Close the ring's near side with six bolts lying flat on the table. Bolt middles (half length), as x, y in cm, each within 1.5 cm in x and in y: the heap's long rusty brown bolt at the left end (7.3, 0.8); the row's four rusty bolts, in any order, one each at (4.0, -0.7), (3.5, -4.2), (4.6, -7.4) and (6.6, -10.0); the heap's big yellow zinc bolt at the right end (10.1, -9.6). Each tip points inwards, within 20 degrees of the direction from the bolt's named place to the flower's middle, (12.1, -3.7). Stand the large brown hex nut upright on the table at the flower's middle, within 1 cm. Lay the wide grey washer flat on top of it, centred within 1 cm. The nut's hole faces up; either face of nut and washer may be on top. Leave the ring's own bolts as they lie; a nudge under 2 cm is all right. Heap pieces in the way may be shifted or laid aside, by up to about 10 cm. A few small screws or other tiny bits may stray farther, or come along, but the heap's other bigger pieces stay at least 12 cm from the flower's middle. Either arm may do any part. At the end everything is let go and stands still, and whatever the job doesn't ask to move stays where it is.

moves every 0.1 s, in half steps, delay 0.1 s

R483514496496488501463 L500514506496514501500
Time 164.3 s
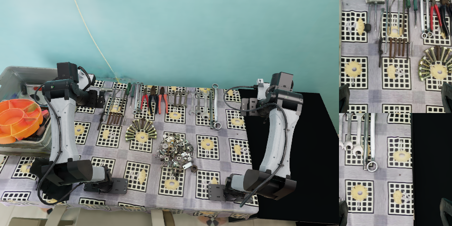C558 R590670359503589546600500494098 L421671371502589546600501494098

R468528493493476504463 L498530510493528501500
R430562483484450506480 L498564523484562503500
R394584478478424508500 L499594533477588504500
R358608469472408508500 L501622544471612509500
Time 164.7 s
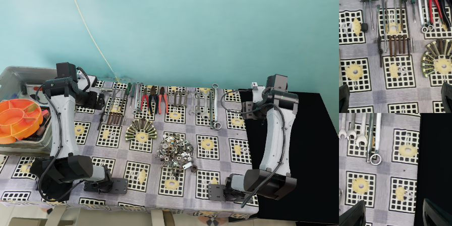C558 R585678358496592538600502507062 L419676373507591540598502479098

R341618465471400506500 L505638549471624512500
R331628463467400502500 L503644550474630519500
R332634467467402499500 L500648550477632522500
R342638475468406493500 L496644545482632528500
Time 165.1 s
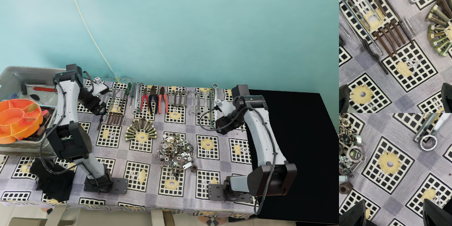C558 R559698350481598510583510555061 L417700381516598515572499431098

R351640477471410491500 L495644544488634532500
R375624483479418491500 L493630535492624531500
R396612486485426492500 L488618532498614528500
R437582494492450494500 L490586522498582520500
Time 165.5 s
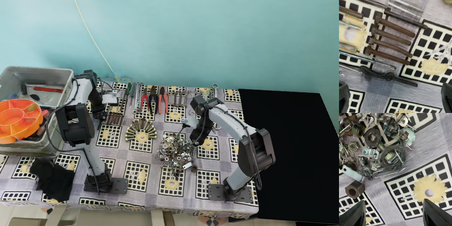C558 R536721346488598483548520585061 L417723389507600500518499402098

R466556497497468497500 L492562512500556513500
R487530503502484499500 L498536504498532507500
R498518501502490499500 L502526496497518503500
R503516497499494498500 L506518492494510500500
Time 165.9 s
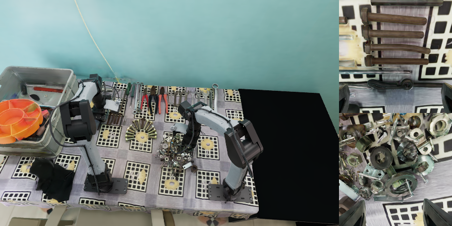C558 R529729346492598481534520592061 L415731392499600502492502400098

R505514493496496498500 L508518485490508498500
R505512490495496497500 L511514482490506498500
R505510490495496497500 L510514481487504498500
R507510489495498497500 L512514480489504496500
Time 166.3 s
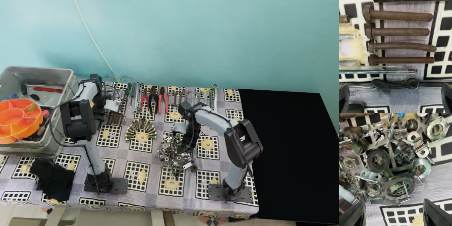C558 R528730346492598482533519592061 L415732393498600504489504401098

R507508489495498497500 L512514480489504496500
R507508489495498497500 L512512480489504496500
R507508489495498497500 L512512480489504496500
R507508489495498497500 L512512480487504498500
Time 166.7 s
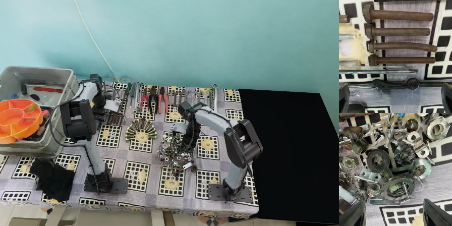C558 R528730346492598482533519592061 L415732393498600504489504401098

R507506489495498497500 L512512480487504498500
R507506489493498495500 L510512478487502498500
R507506489495498497500 L512512480489502496500
R507506489495498497500 L512512480489502496500
R507506489495498497500 L512512480489502496500
R507506489495498497500 L510512478489502496500
R507506489495498497500 L512512477489502496500
R507506489495498497500 L512510480489502496500
R505506490495498497500 L511508482489502496500
R503504492 L511508482489502496500
R503502495 L511508482489502496500
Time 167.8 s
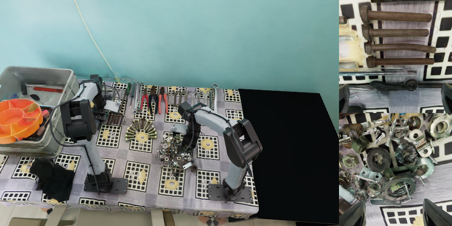C558 R529731346493598481532520592061 L415733393498600503489503401098

R502500496 L510506484492502497500
R502498496 L510504484492502497500
R502498496 L510504484492502497500
R502498496 L510504484492502497500
L510504484492502497500
L510504484492502497500
L508504485492502497500
L508504488493502498500
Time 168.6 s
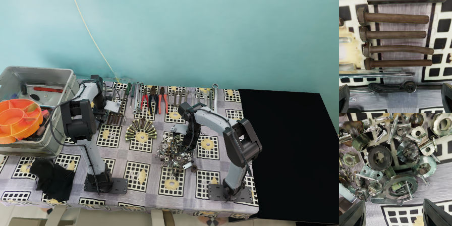C558 R529731345494598480532521592061 L415733392498600501488501401098

L506504492495502497500
L503502495
L503502497
hold
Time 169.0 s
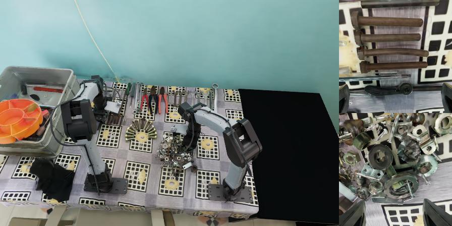C558 R529731345494598479532521592061 L416733391498600499488499401098

hold
hold
hold
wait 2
L500496503
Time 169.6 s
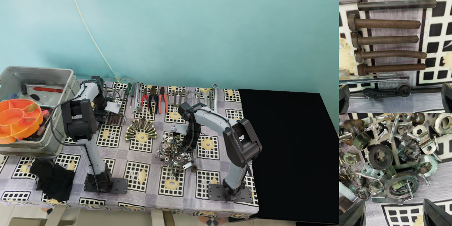C558 R529731345494598479532521592061 L416734390499600498487498401098

L500496503
L500496503
R500512506 L500508506
R501524507500502500500 L501518510
R502536509 L501530510
R505542506 L502536511
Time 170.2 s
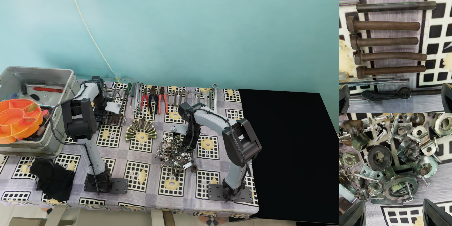C558 R529733345494598479532522592061 L416735390500600497487497401098

R505540503 L502534506
R504536505 L503532503
R502528506 L503526500
R502522506 L503522500
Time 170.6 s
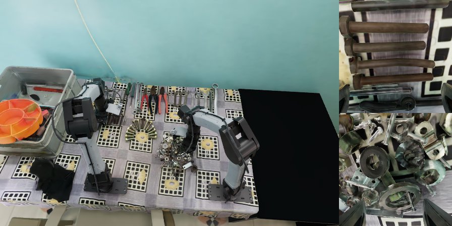C558 R530738344495597478532522592061 L416739391500600497487497401098

R502516506 L503516500
R501512504 L503512500
R503510503 L501508502
R504508502 L503508500
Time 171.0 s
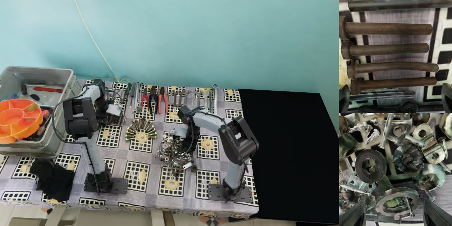C558 R529739345494598479532521592061 L416741391500600498487498401098

R504508502 L502508499
R506508500 L502508499
R506508500 L502508499
R506508500 L502508499
R504508502 L502508499
R504508502 L502508499
R504506502 L502506499
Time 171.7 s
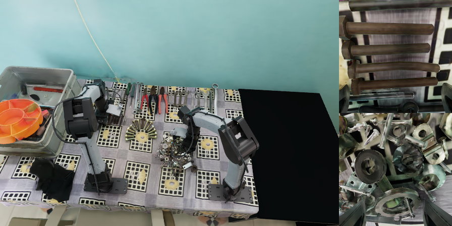C558 R529739345494598479532521592061 L416741391500600498487498401098

R504506502 L503504500
R504506502
R504506502
R504506502
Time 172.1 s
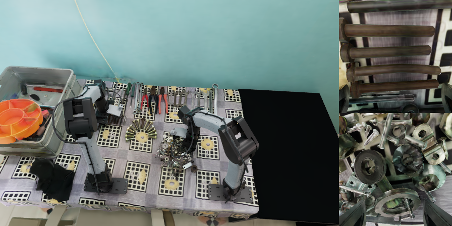C558 R529739345494598480532521592061 L417742391500600499487499401098

R504506502
R504506502
R504506502
R503504500
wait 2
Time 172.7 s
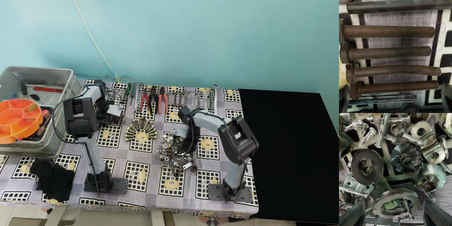C558 R530740345494598479532522592061 L417742391500600499487499401098

hold
R500500500500502500474 L499500498500500500474
R500500500500502500474 L499500498500502500474
R503500503502502499486 L499500498500502500486
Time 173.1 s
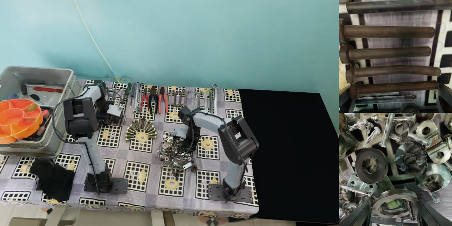C558 R530740344493597477532523592047 L417742391500600499487499401085

R502502506504502499491 L500500500500502500490
R502502506504502499491 L500500500500502500490
R502502506504502499491 L500500500500502500490
R502490506 L500488500
R502480506 L498478501
R507460505505502496490 L500458497500498500490
R511440507506502495490 L502436496500494500490
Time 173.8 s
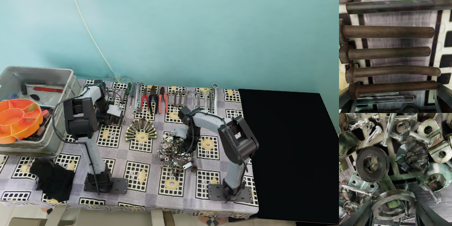C558 R530740344494597477532523592045 L417742391500600498487498401083

R543432500513500484490 L514422485501462502490
R570430495519500473490 L528412474504434502490
R593462486521498463490 L546420450505392503490
R608496479519498457490 L556436431505362503490
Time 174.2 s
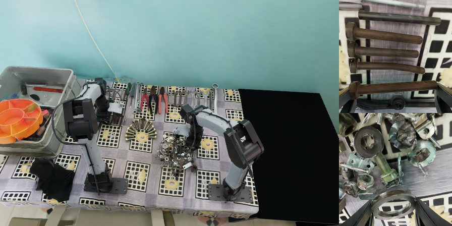C558 R535733345501599485533514593045 L420735388500600497505497400083

R588526480513498463490 L567460409501338502490
R557536496512500474490 L571474405501326502490
R522526513514500488490 L576478404504320502490
R506520519513500497490 L581478404507314505490
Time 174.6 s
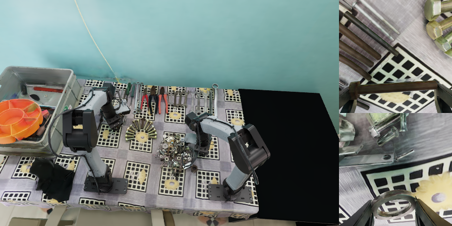C558 R548738339519597488533505594045 L431731374499600495567496426083

R499510517508502501490 L584476404510306505490
R498504510 L588478403510298505490
R498500507 L587488405510288505490
R501498504 L584498404510280505490
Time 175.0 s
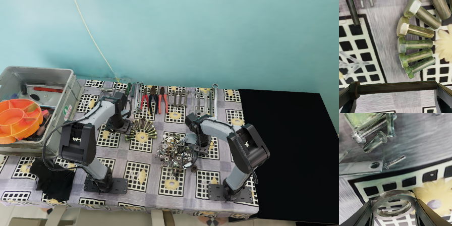C558 R548740341519598492533502594045 L443730360499600494599500486083

L573514413510288505490
L566526423510296505490
L550538444511332504490
L535544467513366502490
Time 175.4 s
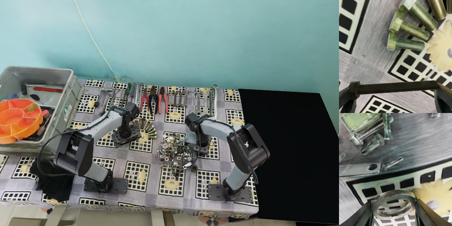C558 R548740342519598492533501594045 L452733347499600494585504552083

L521536490513406500490
L509520513514442498490
L506504526514468498490
L503498521511482498490
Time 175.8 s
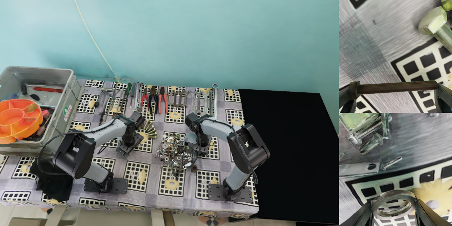C558 R549740342519598492533501594045 L455740342499600495555505583083

L497496515508490501490
L495496510507494502490
L494494508504496502490
L492494507
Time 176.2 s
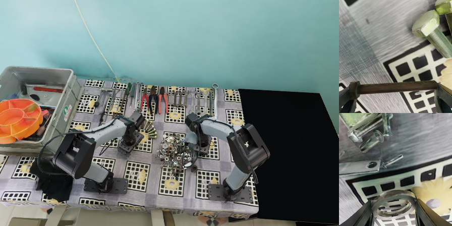C558 R549740341519598492534501594045 L456740344501600497551502586083

R497498503 L492494507
R497498503 L492494507
R497498503 L492494507
R497498503 L492494507
R497498503 L494494505
R497498503 L494494505
R497498503 L494494505
R497498503 L494494505
R497502505 L489502502
R495508504 L483508499
R495508504500498500514 L485508497
R495508504502498499514 L491504502
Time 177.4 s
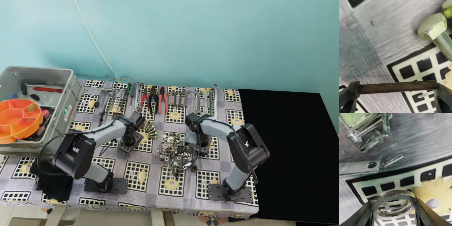C558 R549740341520598491534502594046 L455741343500600496551503586083

R497504505503500500510 L498498507506502500490
R497502505 L499496508506502500490
R497502505 L498496507
R494502505 L498496507
